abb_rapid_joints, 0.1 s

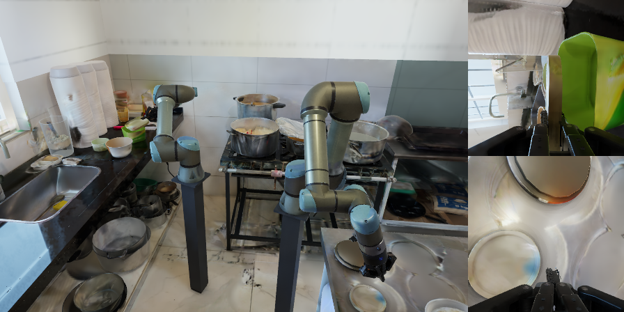R joints -66 -75 117 -125 -67 -18, -329 -713 105, 28 -32 -91, 60 -68 42, 1. L joints 124 -31 44 -39 -38 112, 342 945 183, -90 35 -27, 25 -11 -96, 13. Camera -1238 -620 947, 79 42 -45, 46 -89 0
T_ROB_R: MoveAbsJ [-66.3,-74.7,117.2,-125.3,-67.0,-18.5], vmax, fine, tool0;
T_ROB_R: g_MoveTo 0.6;
T_ROB_L: MoveAbsJ [123.5,-30.6,43.7,-38.5,-38.2,111.8], vmax, fine, tool0;
T_ROB_L: g_MoveTo 12.7;

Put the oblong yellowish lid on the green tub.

T_ROB_R: g_MoveTo 0.0;
T_ROB_L: MoveAbsJ [124.5,-29.8,42.4,-39.7,-36.5,112.8], vmax, fine, tool0;
T_ROB_L: g_MoveTo 0.0;
